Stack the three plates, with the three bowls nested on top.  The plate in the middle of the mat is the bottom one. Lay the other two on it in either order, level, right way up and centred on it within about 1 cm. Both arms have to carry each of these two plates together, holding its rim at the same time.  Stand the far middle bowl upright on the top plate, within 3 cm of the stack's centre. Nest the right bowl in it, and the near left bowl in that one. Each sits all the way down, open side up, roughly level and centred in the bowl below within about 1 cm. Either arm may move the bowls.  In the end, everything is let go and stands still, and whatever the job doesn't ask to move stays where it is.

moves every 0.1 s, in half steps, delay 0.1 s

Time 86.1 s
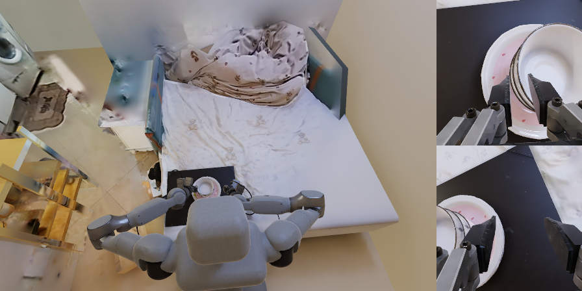C557 R514816375491581557594526478050e612745322 L459822377520585549598482491023e372735290

L450420458502502500522
L466452475500502500513
L493480495
L504494500e502508496
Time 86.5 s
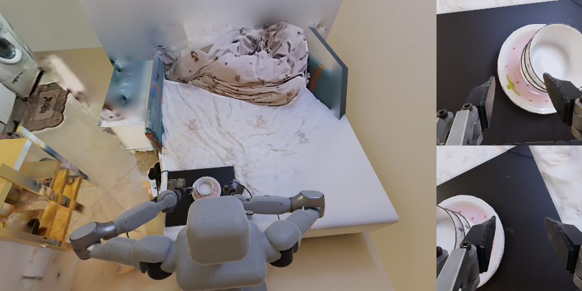C557 R514816375491581557594526478050e612745322 L451811371520585549598482491049e366725281

L502496502e502508496
hold
hold
hold
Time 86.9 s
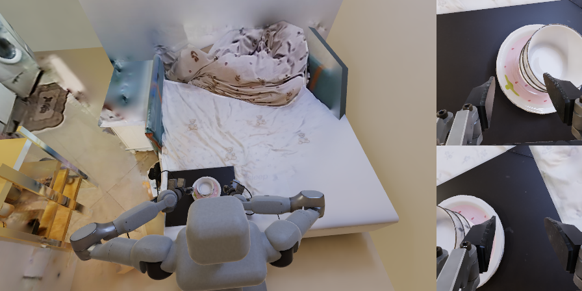C557 R514816375491581557594526478050e612745322 L451811371520585549598482491049e366725280

hold
hold
hold
hold
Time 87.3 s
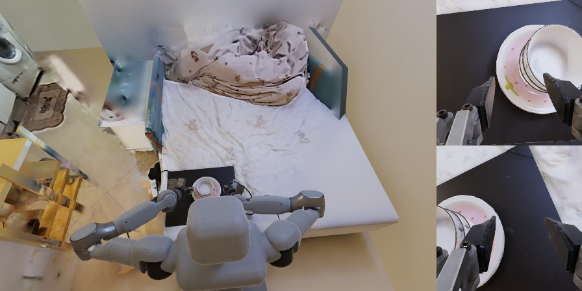C557 R514816375491581557594526478050e612745322 L452811371520585549598482491049e366725280

hold
hold
hold
hold
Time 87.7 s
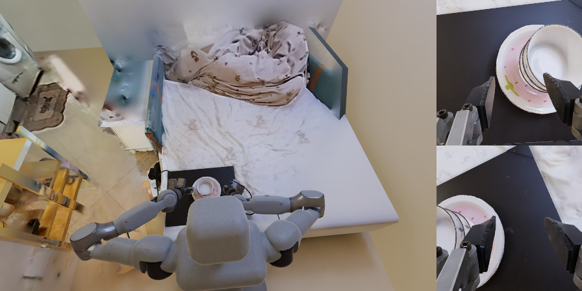C557 R514816375491581557594526478050e612745322 L452811371520585549598482490049e366725280

hold
hold
hold
hold
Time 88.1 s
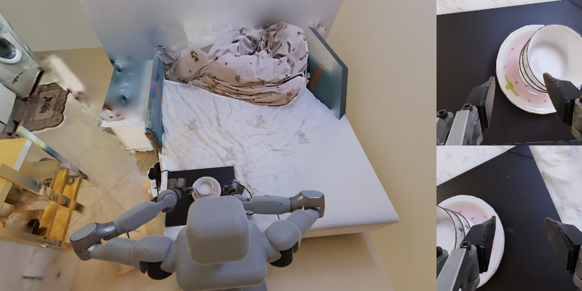C557 R514816375491581557594526478050e612745322 L452811371520585549598482490049e366725280

done
